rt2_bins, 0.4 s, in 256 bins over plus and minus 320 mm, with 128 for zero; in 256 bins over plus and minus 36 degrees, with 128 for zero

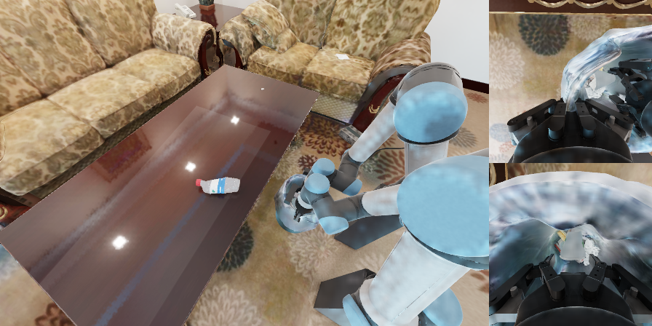R 372 -71 397, 6 3 -100, -98 -21 -7, 73. L 360 52 453, 1 0 -100, 0 -100 0, 6. Camera 408 473 1297, 30 -52 -80, -86 -51 1

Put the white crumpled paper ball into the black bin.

0 131 121 160 128 123 128 37 128 128 128 128 128 128 255
